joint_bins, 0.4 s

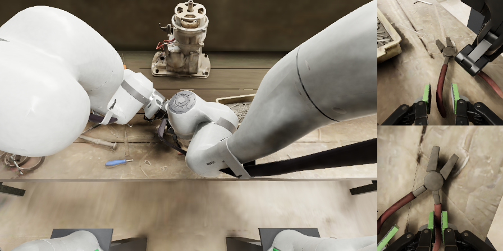R joints 14 18 28 -139 -29 148 143, 348 -36 33, 4 -14 -99, -97 -26 0, 13. L joints -33 36 13 -116 -73 110 150, 430 -15 39, -39 -74 -55, -89 45 1, 36. Camera 78 -3 702, 50 -1 -87, 0 -100 1

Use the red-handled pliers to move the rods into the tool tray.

128 128 128 128 128 128 128 0 128 130 128 129 127 128 129 106
